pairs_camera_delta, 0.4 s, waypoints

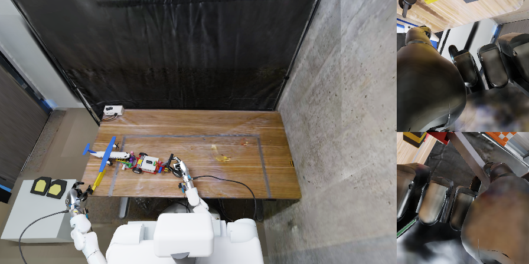R -195 195 1335, -95 -32 5, -29 76 -58, 11, tips -24 -151 235, -24 -171 237, -7 -144 142, 13 -146 138, 32 -150 128. L -685 326 1281, 22 -33 92, -95 -27 13, 37, tips -34 146 233, -35 191 233, -12 152 144, 5 158 133, 24 162 123. Camera 1373, 2 -55 -83

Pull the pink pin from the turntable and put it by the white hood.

R: rotation rx=+0.0 ry=+0.1 rz=+0.0 grip=-11 thumb thumb_x=+0 thumb_y=+1 thumb_z=+0 index index_x=+0 index_y=+0 index_z=+0 ring ring_x=+0 ring_y=+0 ring_z=+0 little little_x=+0 little_y=+0 little_z=+0 | L: position x=+31 y=-96 z=-28 rotation rx=-1.7 ry=+4.6 rz=+11.7 grip=+2 middle middle_x=+0 middle_y=+0 middle_z=+0
